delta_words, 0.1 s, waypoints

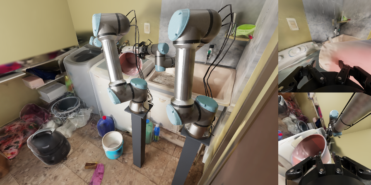R -14 333 1126, -59 28 76, 1 -93 36, 46. L -170 411 1348, 84 45 30, 30 8 -95, 87. Camera 1442, 0 56 83, 100 0 0

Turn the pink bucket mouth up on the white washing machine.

R left 13 down 6 near 7 tipaway 5 cw 3 tipleft 6 close 1 L right 0 ccw 1 open 1
